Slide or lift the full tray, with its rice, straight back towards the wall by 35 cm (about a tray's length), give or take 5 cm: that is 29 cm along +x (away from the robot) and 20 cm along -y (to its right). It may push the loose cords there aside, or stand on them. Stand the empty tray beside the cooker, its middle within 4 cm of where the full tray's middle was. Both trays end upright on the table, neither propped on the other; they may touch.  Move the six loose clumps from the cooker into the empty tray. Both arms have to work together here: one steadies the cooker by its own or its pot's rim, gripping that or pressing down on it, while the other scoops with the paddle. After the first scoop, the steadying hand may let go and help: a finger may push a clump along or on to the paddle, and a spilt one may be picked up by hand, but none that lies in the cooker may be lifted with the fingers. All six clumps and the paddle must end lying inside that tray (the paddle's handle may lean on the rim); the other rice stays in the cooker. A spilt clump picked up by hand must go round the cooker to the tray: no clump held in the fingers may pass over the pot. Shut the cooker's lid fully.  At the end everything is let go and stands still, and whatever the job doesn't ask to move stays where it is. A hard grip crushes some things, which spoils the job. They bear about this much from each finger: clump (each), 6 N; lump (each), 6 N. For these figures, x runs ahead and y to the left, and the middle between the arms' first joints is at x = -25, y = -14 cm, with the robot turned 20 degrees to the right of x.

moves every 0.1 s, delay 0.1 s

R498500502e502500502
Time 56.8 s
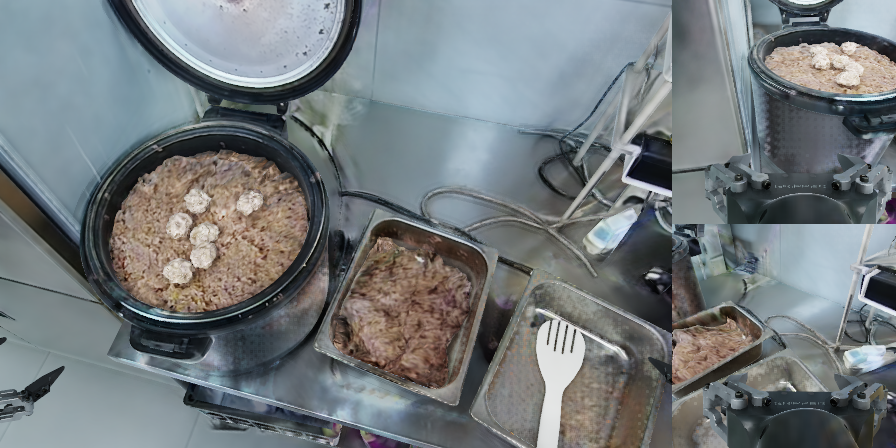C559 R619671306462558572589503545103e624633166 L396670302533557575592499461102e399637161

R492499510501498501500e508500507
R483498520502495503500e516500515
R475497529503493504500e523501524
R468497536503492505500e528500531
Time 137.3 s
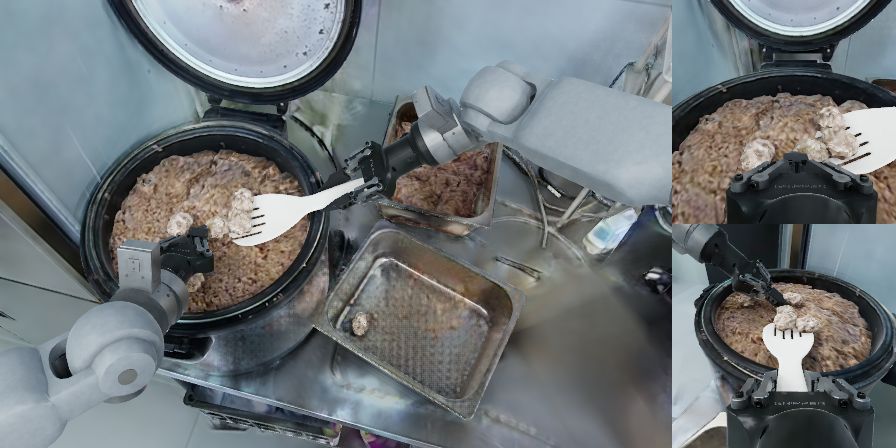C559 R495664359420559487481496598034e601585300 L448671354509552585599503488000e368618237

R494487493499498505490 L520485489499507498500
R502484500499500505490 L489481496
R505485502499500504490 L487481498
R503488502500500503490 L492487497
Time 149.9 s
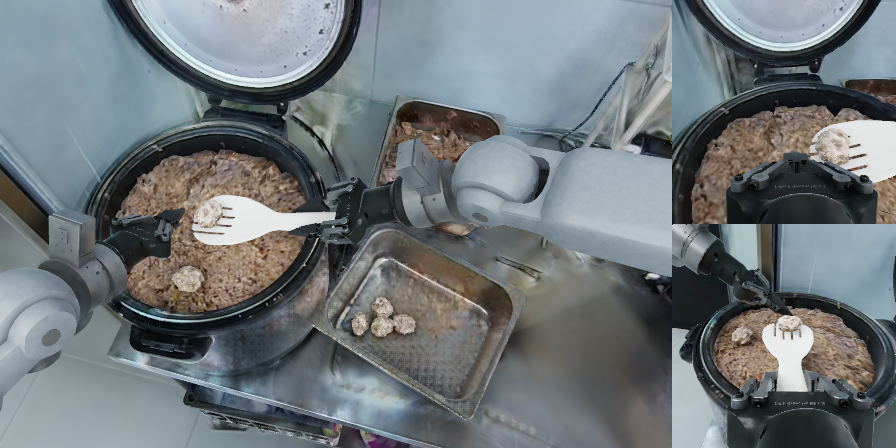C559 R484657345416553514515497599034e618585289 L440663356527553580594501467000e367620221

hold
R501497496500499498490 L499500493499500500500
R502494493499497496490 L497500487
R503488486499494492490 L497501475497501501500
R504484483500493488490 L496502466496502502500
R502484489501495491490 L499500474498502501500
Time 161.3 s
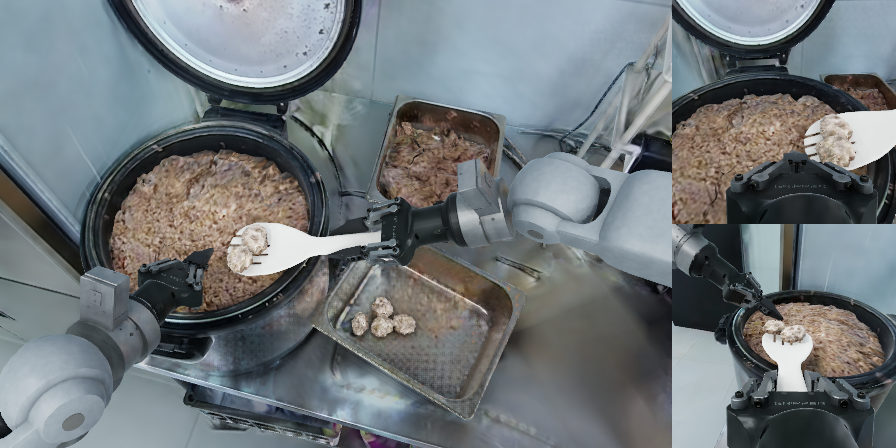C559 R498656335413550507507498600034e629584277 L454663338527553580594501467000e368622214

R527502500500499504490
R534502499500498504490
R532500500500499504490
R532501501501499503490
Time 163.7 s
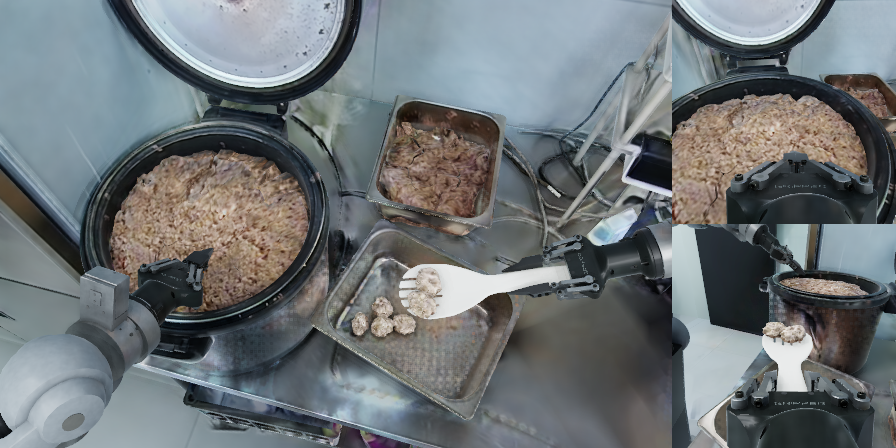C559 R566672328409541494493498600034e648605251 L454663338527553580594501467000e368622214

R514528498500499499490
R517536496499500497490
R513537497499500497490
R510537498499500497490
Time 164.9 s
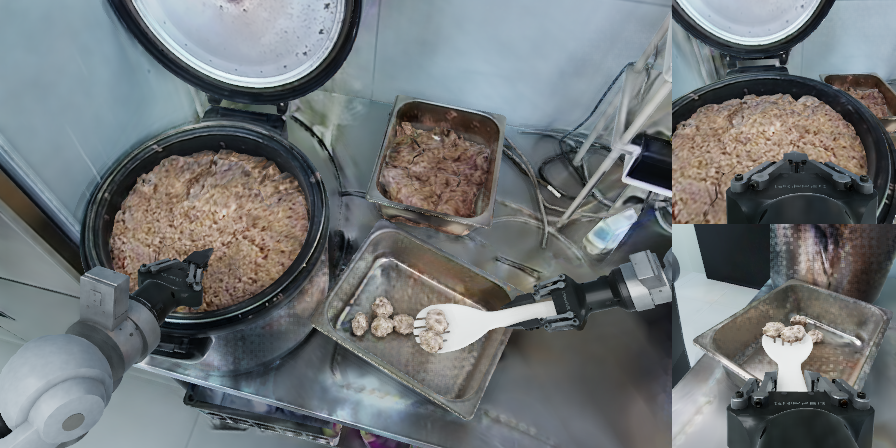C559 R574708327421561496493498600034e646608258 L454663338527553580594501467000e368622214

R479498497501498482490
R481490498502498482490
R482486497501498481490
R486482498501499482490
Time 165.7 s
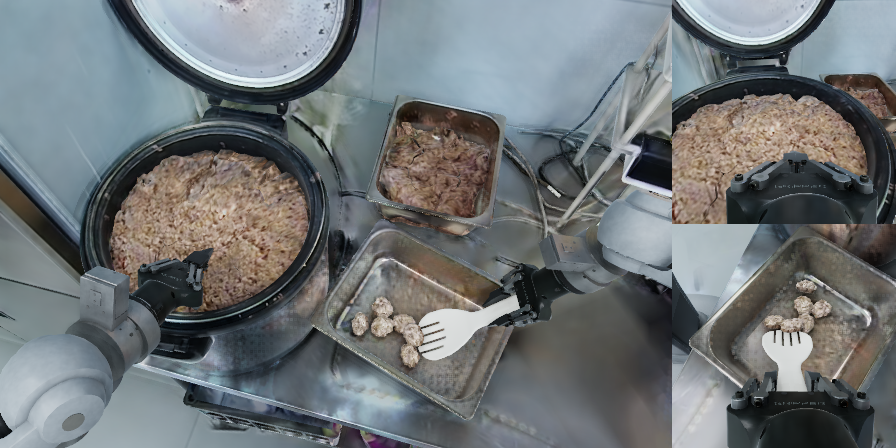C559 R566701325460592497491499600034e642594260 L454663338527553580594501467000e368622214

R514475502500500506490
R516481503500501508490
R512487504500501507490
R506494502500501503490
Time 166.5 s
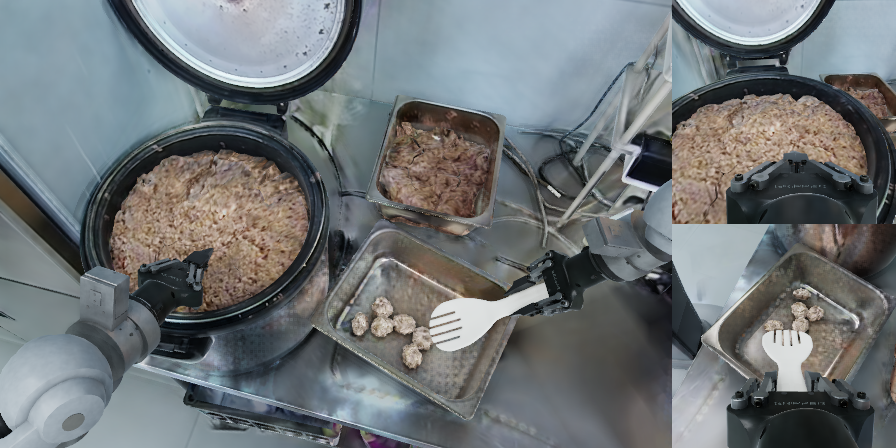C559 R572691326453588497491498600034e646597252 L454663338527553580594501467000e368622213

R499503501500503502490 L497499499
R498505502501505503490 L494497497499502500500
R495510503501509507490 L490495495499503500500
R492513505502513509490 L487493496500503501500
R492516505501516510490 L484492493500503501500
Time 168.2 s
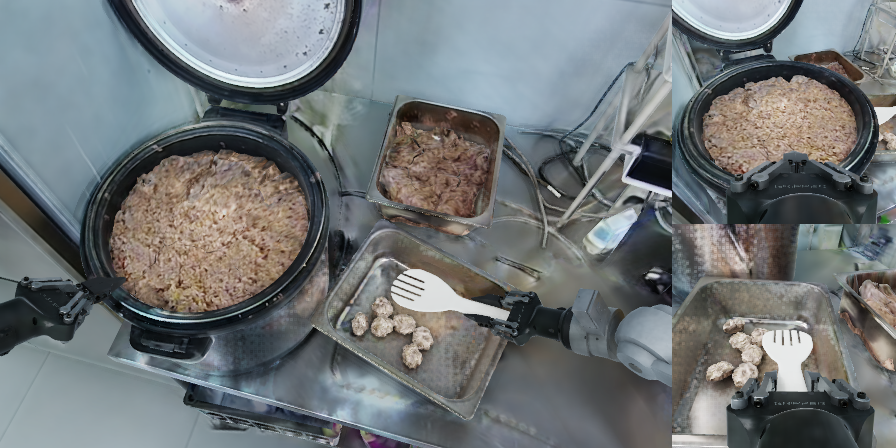C559 R562716335433561542551497586034e650612245 L428651320547561564580501441000e378614184

R501511499 L476489490499505502500e500507500
R500505500500500501519 L478488490499506500500
R500502500500500501519 L478489490499506500500
R502496499499500500517 L477490491499505501500
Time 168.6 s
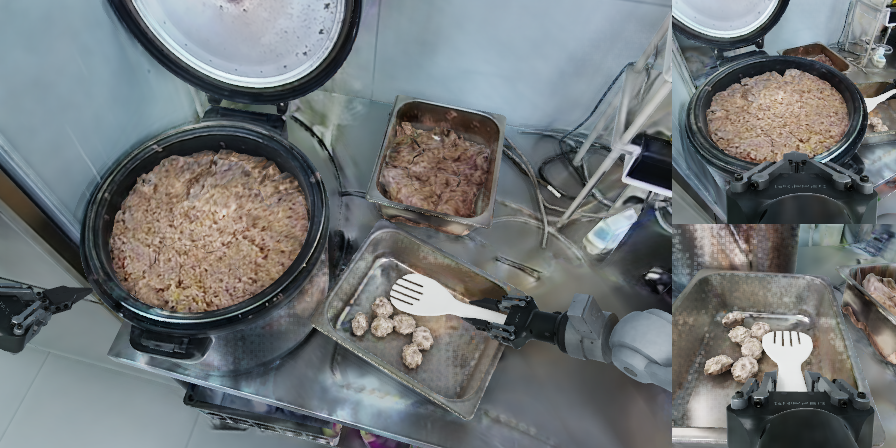C559 R562720335432561541551497586040e649612249 L420648314551563558574501433000e379615183

R502490499499500500507 L478490491499504502500e498506504
R501491500 L486494496e497511505
R501489500 L494495499500502499500
R501487499 L497498497
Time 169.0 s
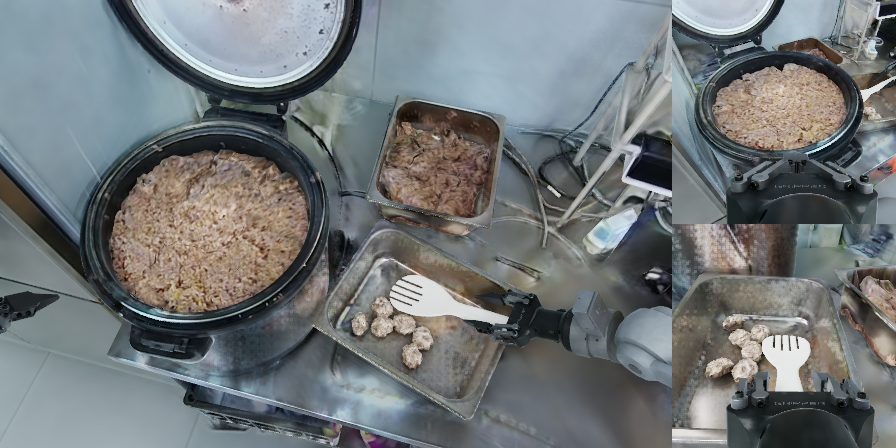C559 R563717335432561541551498586051e650612246 L413645311552565555572502430000e378616183

R501485501 L494497498500502500500
R501487501 L496497498
R501489501 L496498500
R500491501 L498498499500501501500e498505504
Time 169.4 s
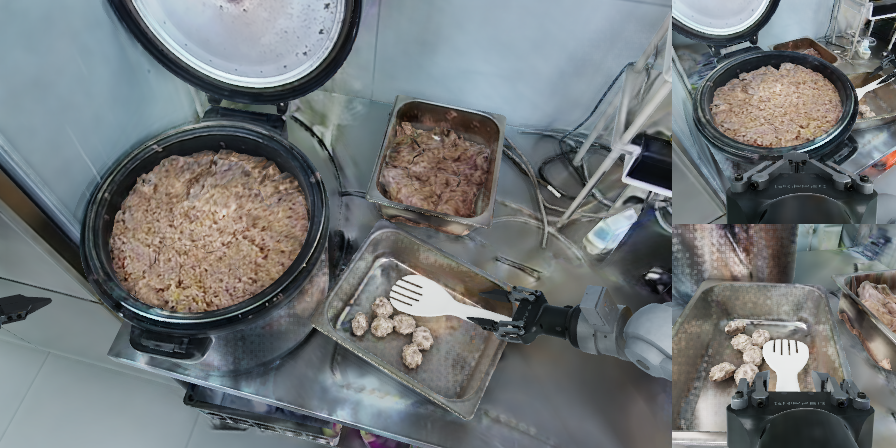C559 R563713335433562541551498586052e651613241 L411644310554565553570501428000e378616184

R500493501 L498498499e498505504
R500493501 L499498500
R500494501 L498499500500501500500
R500494501 L498499499
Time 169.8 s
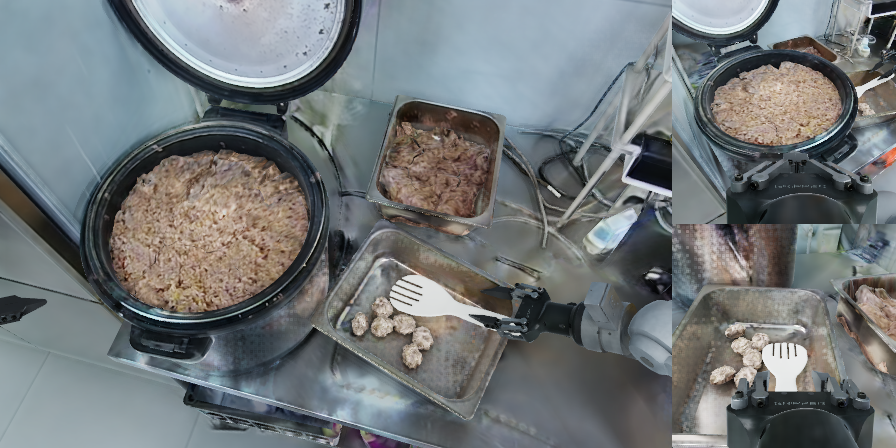C559 R564710335433561541551498586052e651614238 L410643309554565553569501428000e378617184

R500494501 L498499500500502500500
R500496501
R500498501
hold
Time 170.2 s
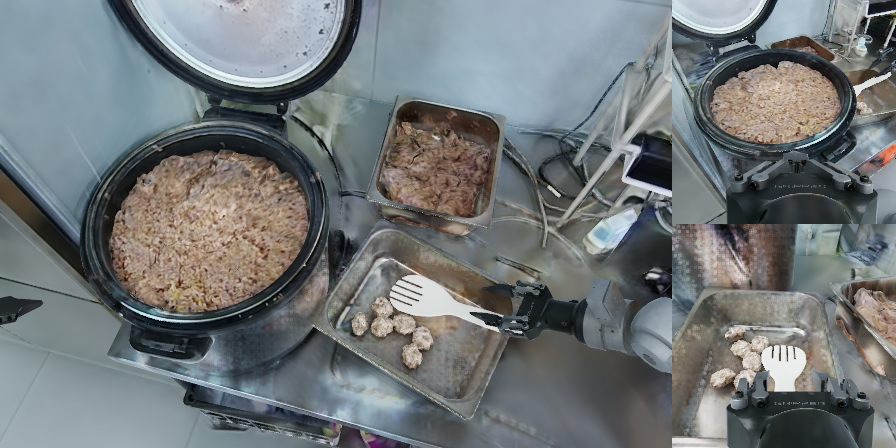C559 R564708335432561541551498586052e651614237 L409643309555565552568501427000e378617184

hold
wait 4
R501493505501500500540
R503487511500500500540
R503472521501500501540
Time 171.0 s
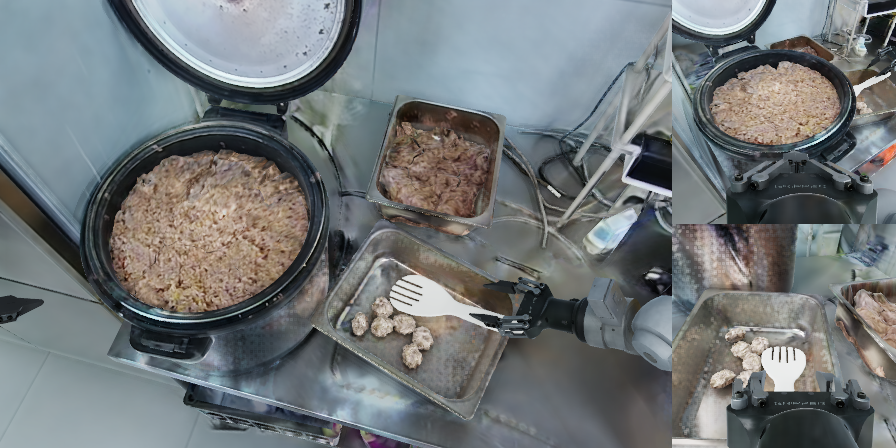C559 R564707335432561541550498586061e651614237 L410643309555565552568501427000e377617185

R501461528501499502522
R495452532502497505510
R492449532503497507500
R490449530503497508500
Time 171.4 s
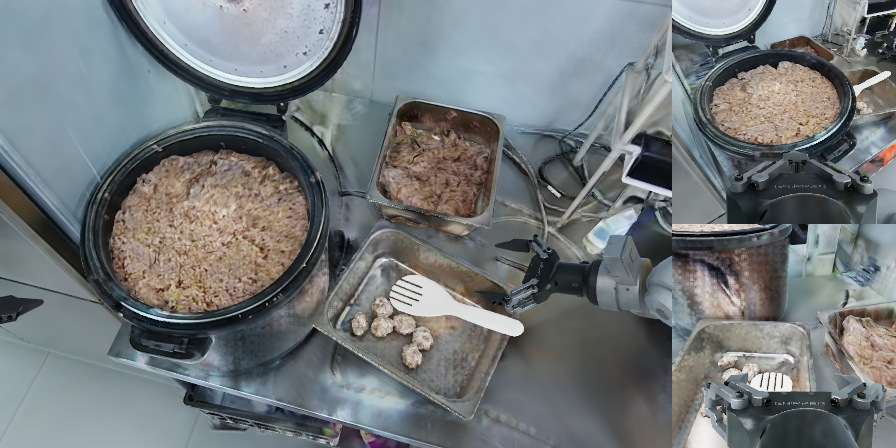C559 R562690346428557539548501588101e650610242 L410643309555565552568501427000e377617185

R488449529502496509500
R488449529502496509500
R489449530502496508500
R488451529502496508500
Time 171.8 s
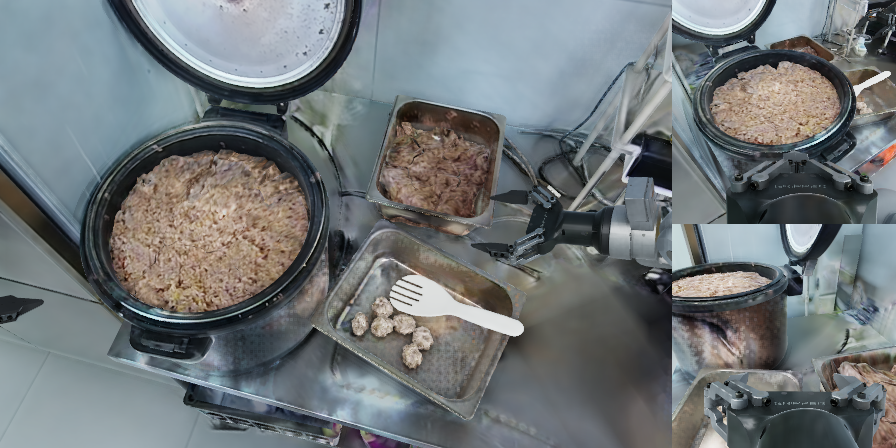C559 R557672356419546537544504590101e648605249 L410643309555565552568501427000e377617185

R487450530503497509500
R487452529502497509500
R486453529502496508500
R482456533502496508500
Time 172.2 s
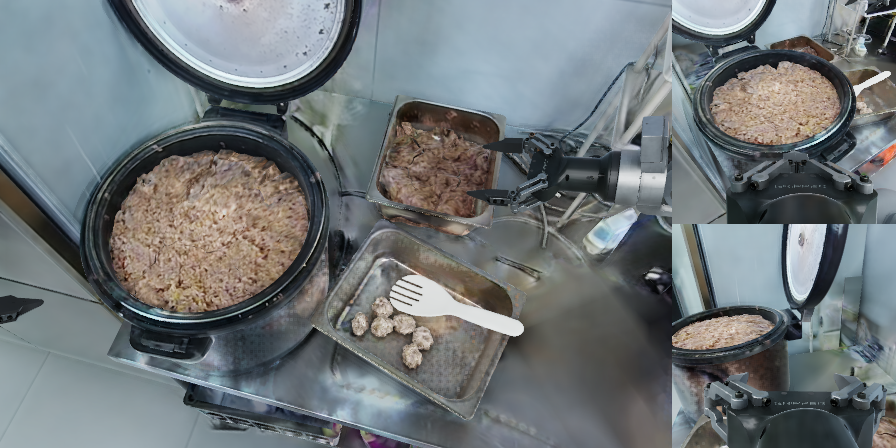C559 R551648368411533532537508593101e643599261 L410643309555565552568501426000e377617185

R479459536502497508500
R475464538501497508500
R473465539502497508500
R472466540502497507500
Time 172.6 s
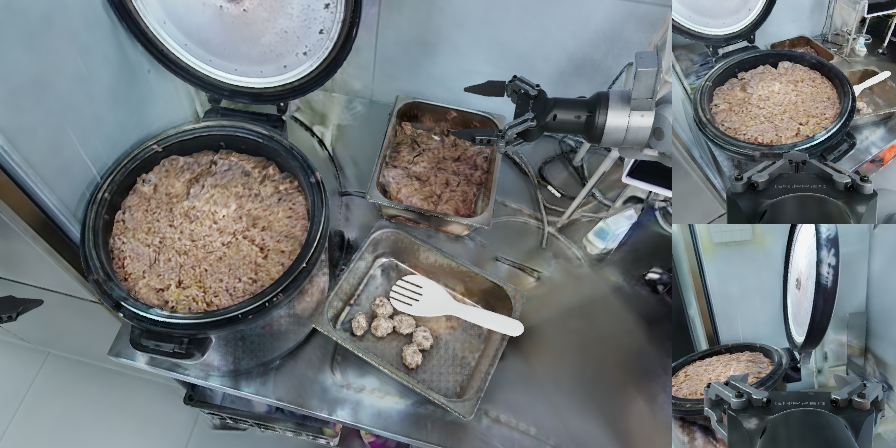C559 R541631381406521528531511595101e634596275 L410643309555565552568501426000e377617185

R473466540501497507500
R473465540502497508500e466508541
R473466540502497508500e462511541
R474467539501497508500
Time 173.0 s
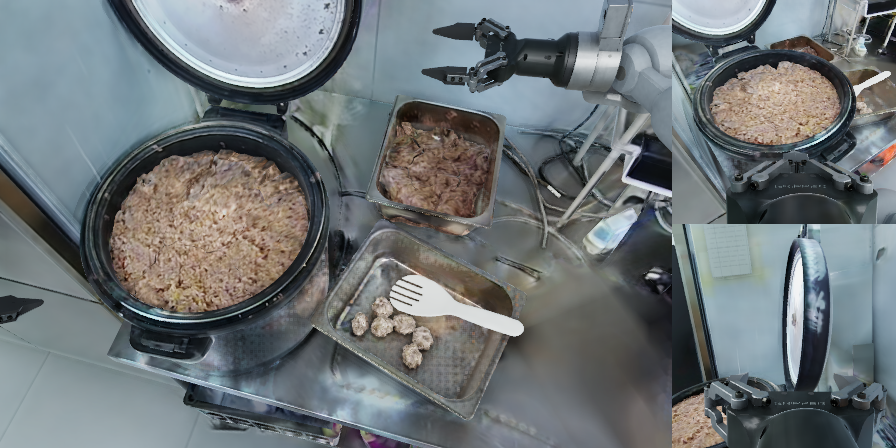C559 R529617396403509523524512596101e621596291 L410643309555565552568501426000e377617185

R475467538501498507500
R482476530501499505500
R489484521501500504500
R496493511
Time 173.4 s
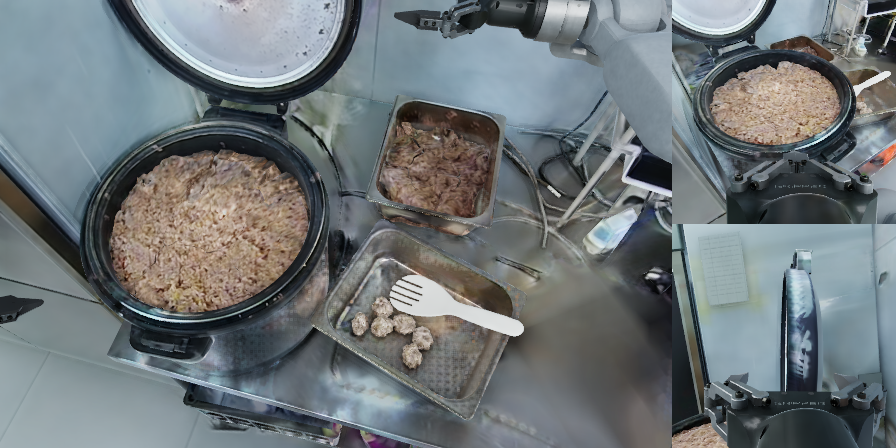C559 R520605408402501519519513597101e605600303 L410643309555565552568501426000e377617185

R499499504
hold
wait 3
R493500502
R486500504
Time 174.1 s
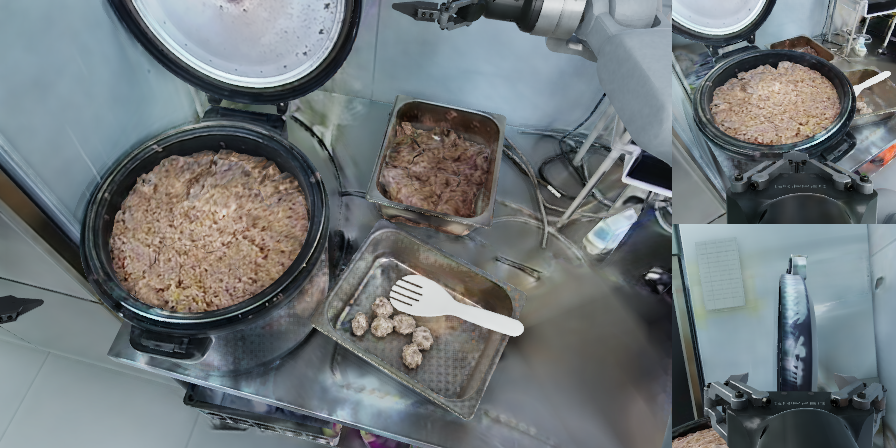C559 R519604410402499520520513597101e602601305 L410643309555565552568501426000e377617185

R473500505
R466500507
R476500503501499500500
R479500500503499499471
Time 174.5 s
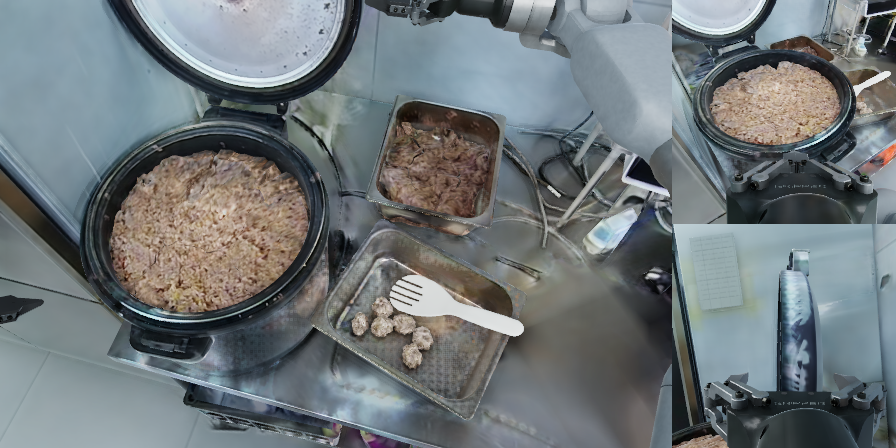C559 R510604412402499520520513597101e598601307 L410643309555565552568501426000e377617185

R477499500504500499471
R474499487508500498478
R478498475513499497493
R479498459515496496500
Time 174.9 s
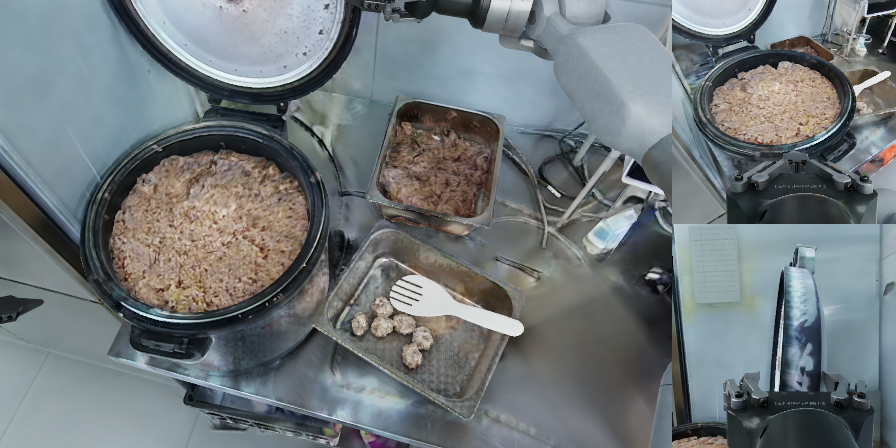C559 R504604413403499523523505597075e597600308 L410643309555565552568501426000e377617185

R479499455515496495500
R483501463510496497500
R485504464510497497500e519495486
R487508463514499496500
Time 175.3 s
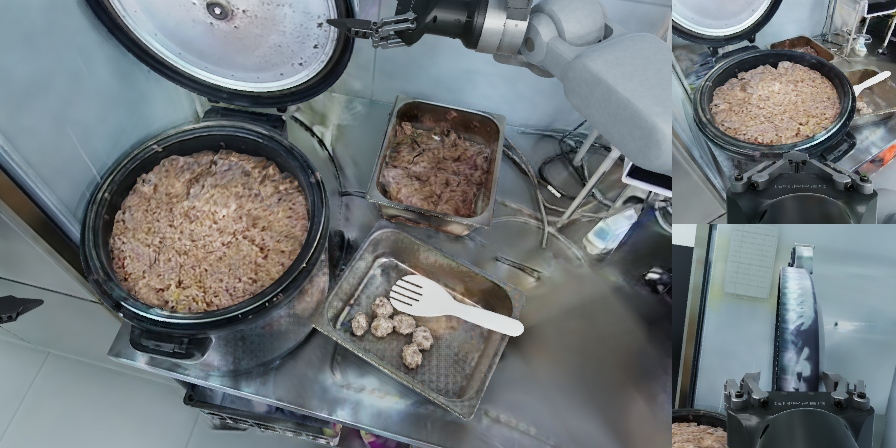C559 R498603399402499521521482596074e607594300 L410643309555565552568501426000e377617185

R491505467511498497500
R490507466511498497500
R491510466514499496500
R493510470510499497500
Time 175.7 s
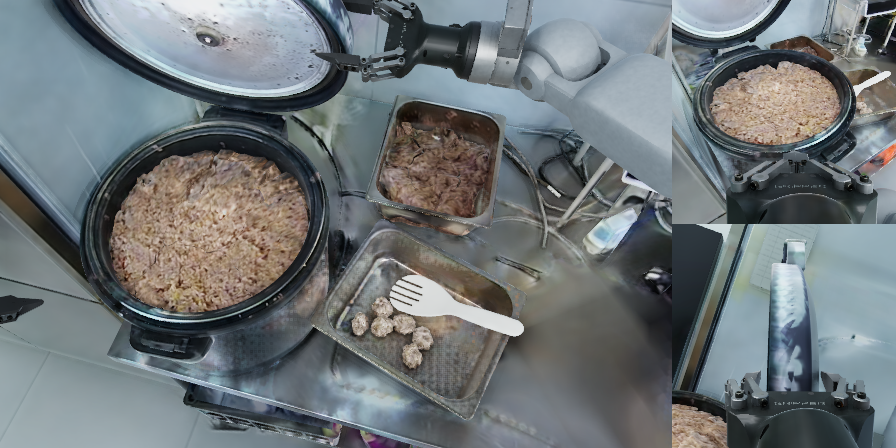C559 R495605386402500520519463591073e614591295 L410643309555565552568501426000e377617185

R493511471510499497500
R494511472514501497500
R495511474511500498500e515506489
R495513474511499498500e515511491
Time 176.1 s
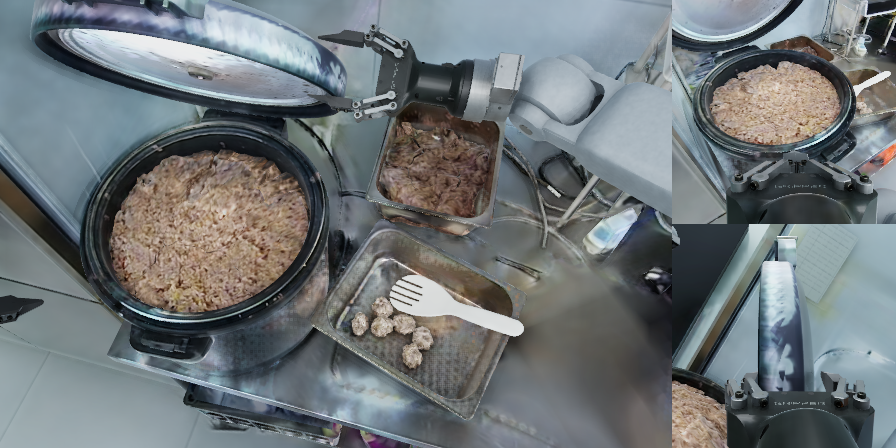C559 R492610376402501520516448584073e619589290 L410643309555565552568501426000e377617185

R495513474514501498500
R496512478511501498500
R496515477511500498500
R496515478514500498500e513517493
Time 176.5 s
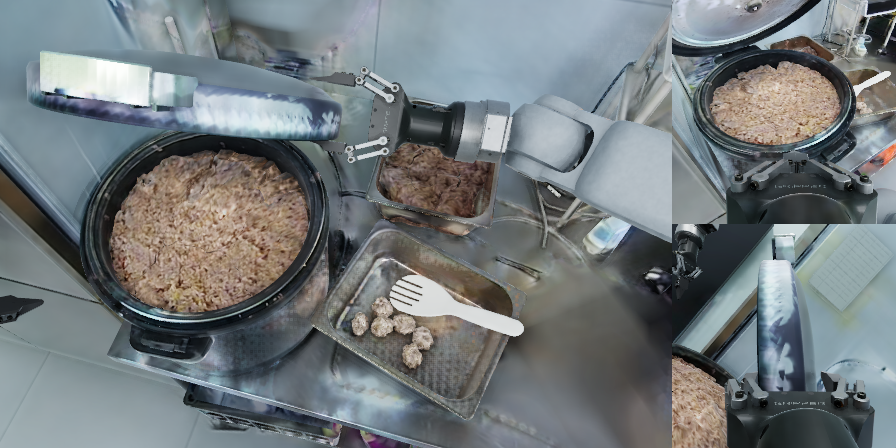C559 R490618365402502519513434574073e623592287 L410643309555565552568501426000e377617185

R497512481511500499500e513520494
R498512483511501500500
R498513482514502499500
R498512484511501500500
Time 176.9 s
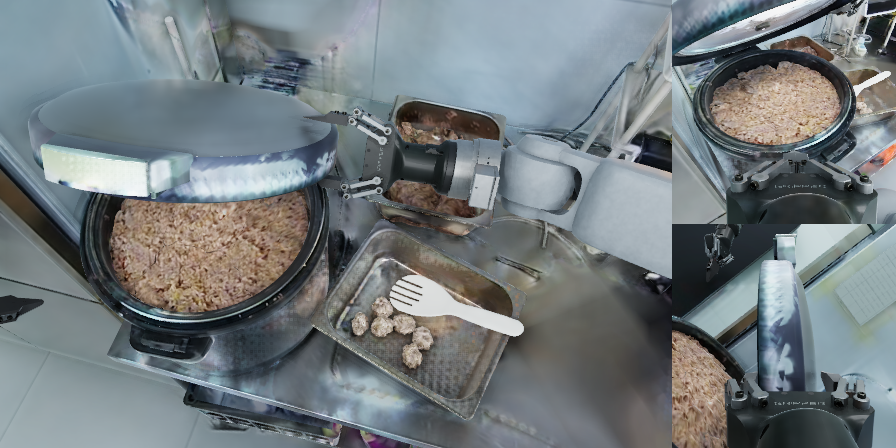C559 R488626357402503519509421560073e627598285 L410643309555565552568501426000e377617185

R497516483511500499500e507517497
R498518484514500499500e507519497
R498513487511500500500
R499514488512500500500
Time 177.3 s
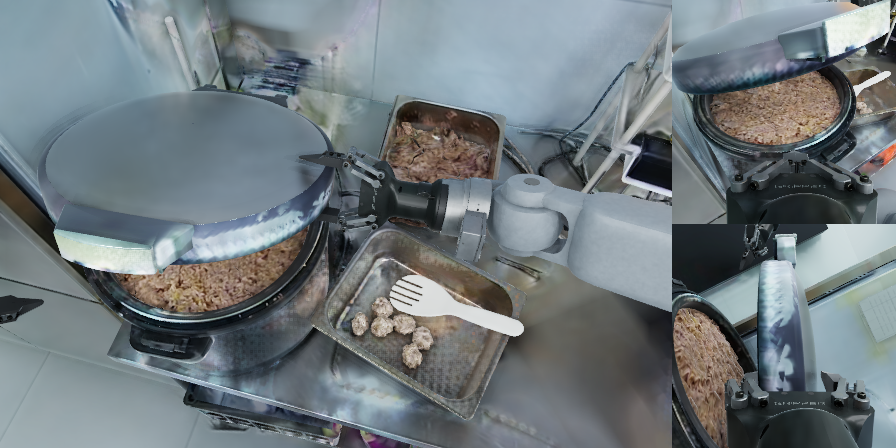C559 R487638349402504519505410543073e630604285 L410643309555565552568501426000e377617185

R499518487515500499500
R499517489511500500500
R500517490510500500500
R501517490513501500500
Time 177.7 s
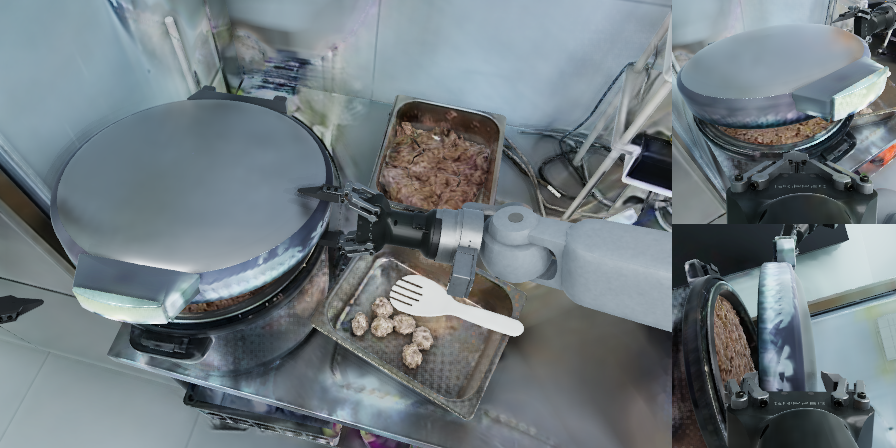C559 R486648344402504519501403526074e630609285 L410643309555565552568501426000e377617185

R503518490511501499500
R505514491508500500500
R505505494507500501500
R505503495505500501500
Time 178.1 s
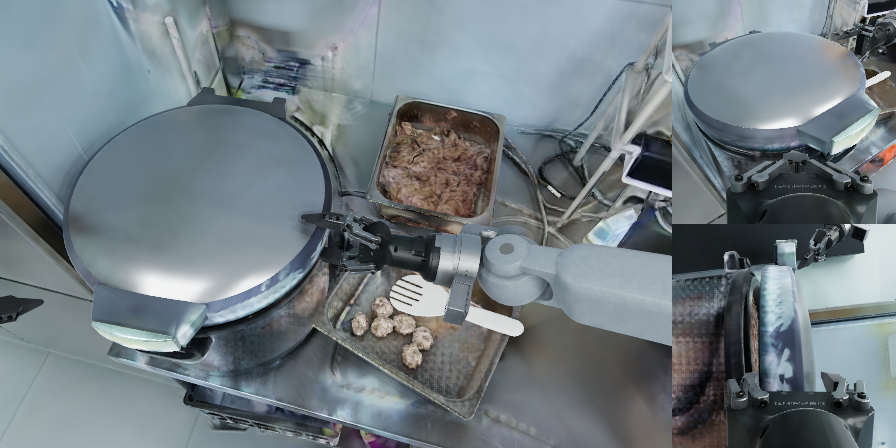C559 R488657340402504520499401512074e631613285 L410643309555565552568501426000e377617185

R506499496504500501500
R507501496503500501500
R508502496503500501500
R509503496503500500500
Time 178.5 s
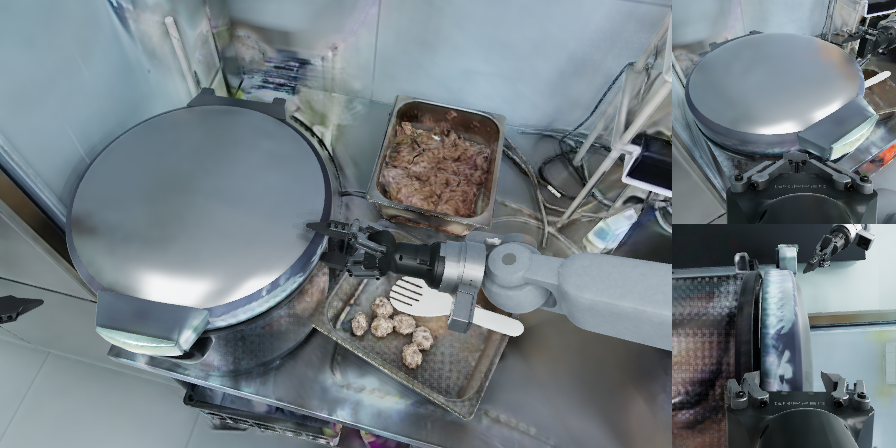C559 R490659339402503520499400506073e632614284 L410643309555565552568501426000e377617185

R512499495e505495492
R500500500500500500500
R500500500500500500500
R497499497
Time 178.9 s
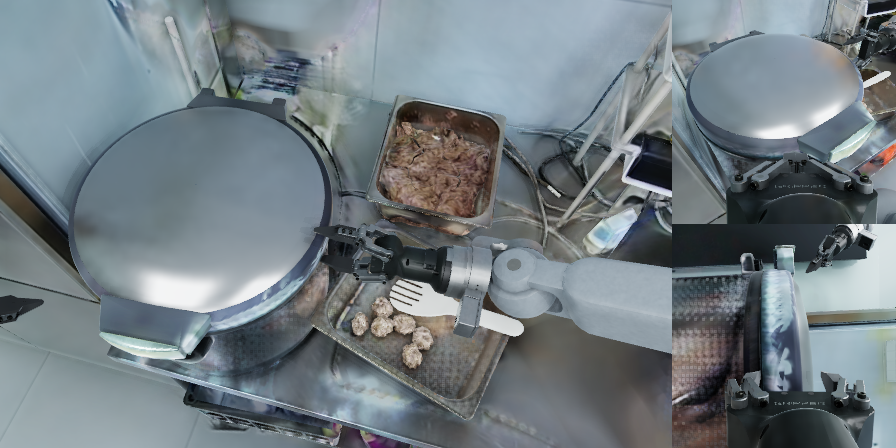C559 R492661339402503521499400506073e633613283 L410643309555565552568501426000e377617185

R499499497
R499499497
R499499497
R501499497
R502499496
R506499494
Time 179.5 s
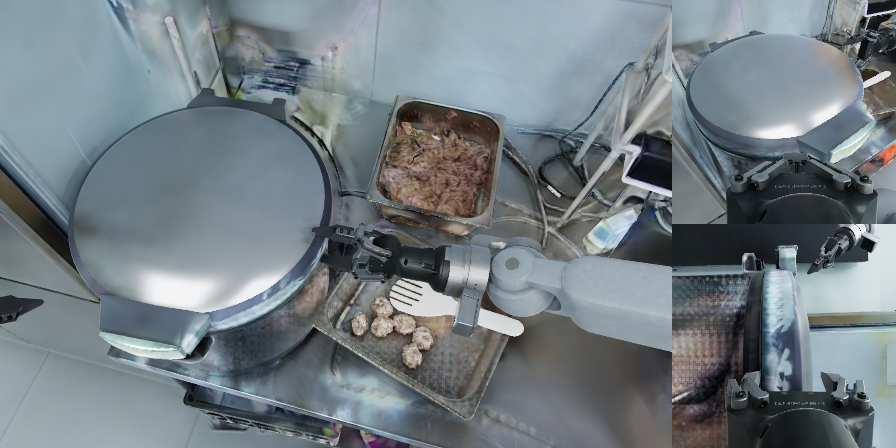C559 R491661338402503520498400504073e633613283 L410643309555565552568501426000e377617185

R509499493501500501500
R514496493
R517494493
R521489493
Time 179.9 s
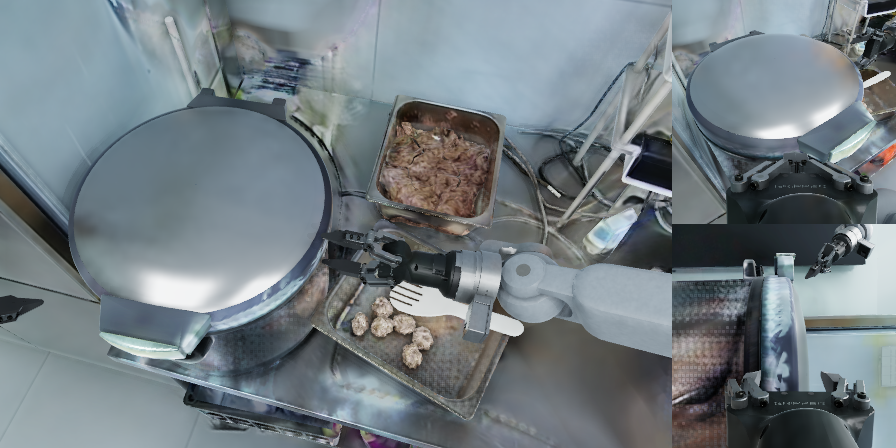C559 R496659336402502520499400503073e636613279 L410643309555565552568501426000e377617185

R524485492
R525476493
R524471493
R517473496
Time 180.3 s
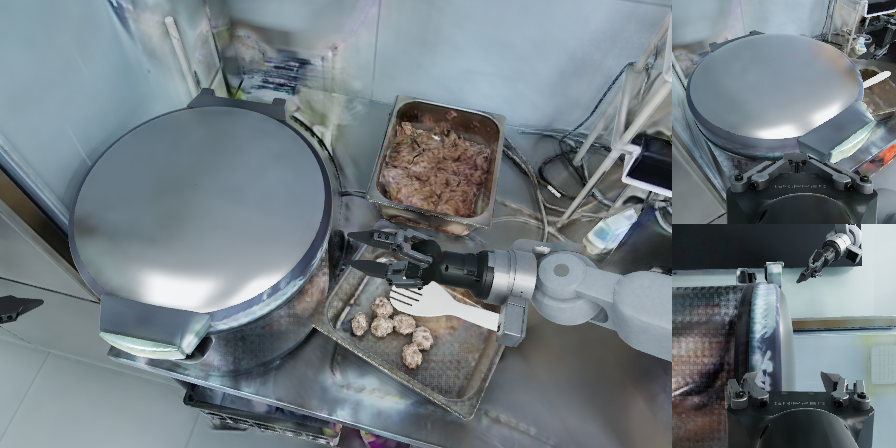C559 R504654333402502520499400504073e641611269 L410643309555565552568501426000e377617185

R510480498
R504490499
R502496500
hold
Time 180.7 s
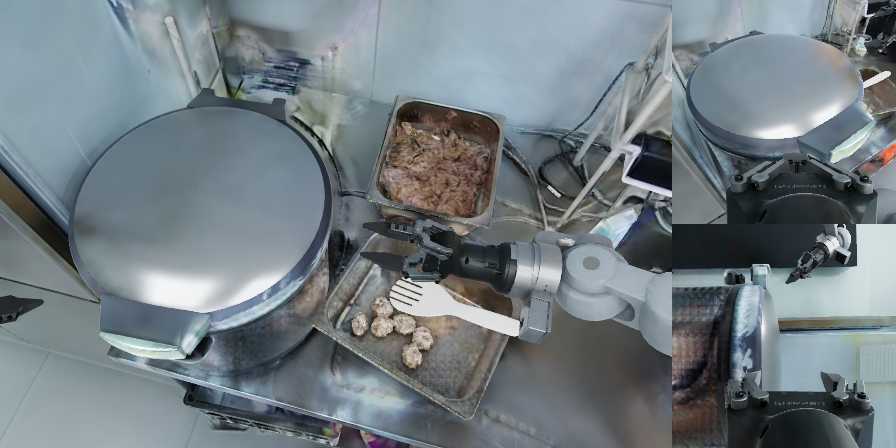C559 R509646332402502520499400503073e645610262 L410643309555565552568501426000e377617185

hold
hold
hold
hold
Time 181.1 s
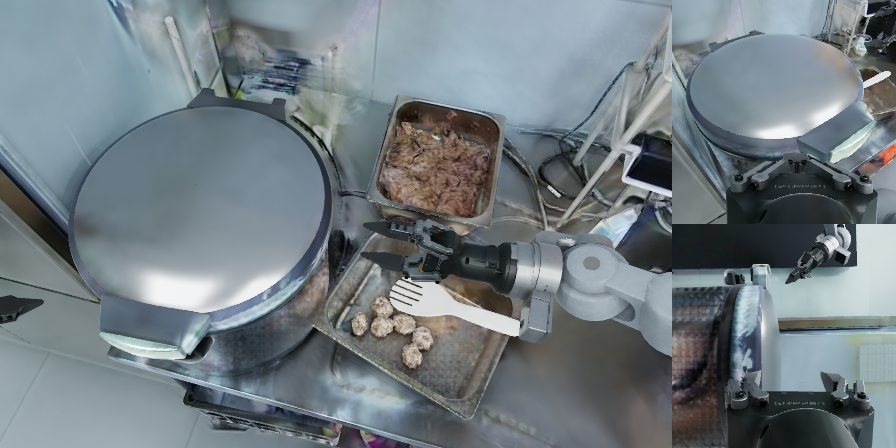C559 R509646332402502520499400503073e645610262 L410643309555565552568501426000e377617185

hold
hold
hold
hold
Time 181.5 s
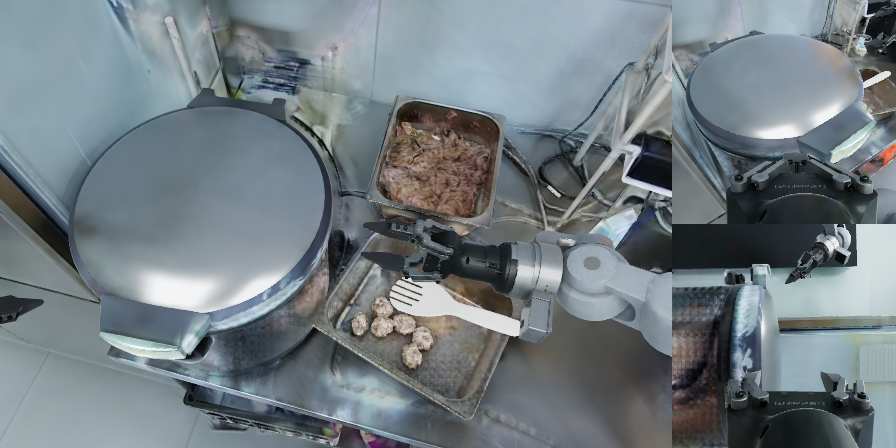C559 R509646332402502520499400503073e645610261 L410643309555565552568501426000e377617185

hold
hold
hold
hold
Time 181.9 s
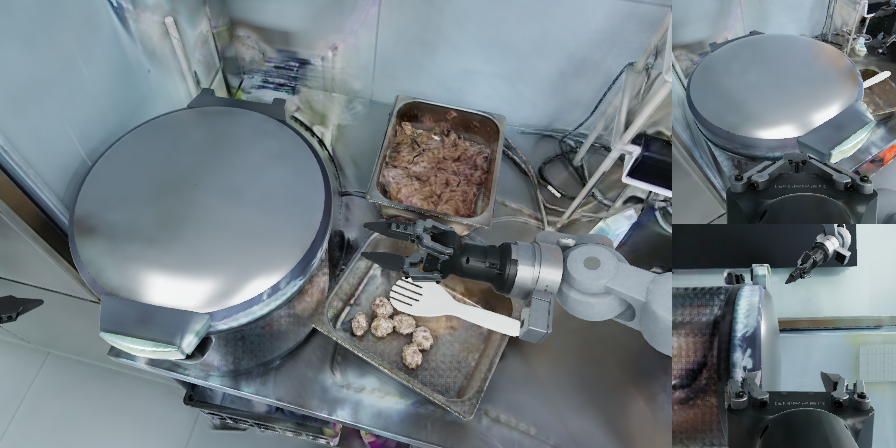C559 R509646332402502520499400503073e645610261 L410643309555565552568501426000e377617185

done
